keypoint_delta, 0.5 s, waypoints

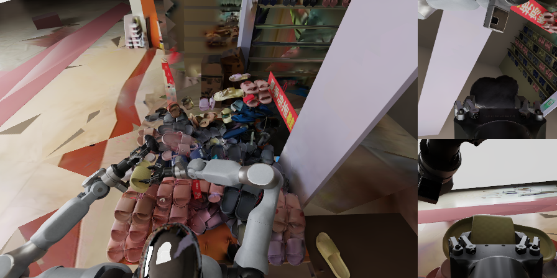R -323 838 560, -97 23 3, 4 7 100, 77. L -233 612 572, 75 -40 52, -32 46 83, 72. Camera 1274, 2 71 70, 100 -3 0

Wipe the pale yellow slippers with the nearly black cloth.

R461505465519558532514535478 L491500503515493476496516519
